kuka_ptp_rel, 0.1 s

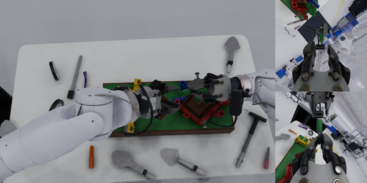R joints -39 -46 22 -68 -88 -29 -70, 448 -103 289, -3 99 16, 78 -8 62, 8. L joints 18 -44 -17 -118 -131 27 31, 411 -42 344, 34 -79 -51, 78 -7 62, 37. Camera 139 72 1019, 39 -2 -92, -6 -100 0

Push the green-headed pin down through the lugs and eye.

R: GRIP(0.0)
L: PTP_REL {A1 0.04, A2 -0.09, A3 0.05, A4 -0.04, A5 0.08, A6 -0.06, A7 0.03}
L: GRIP(37.6)
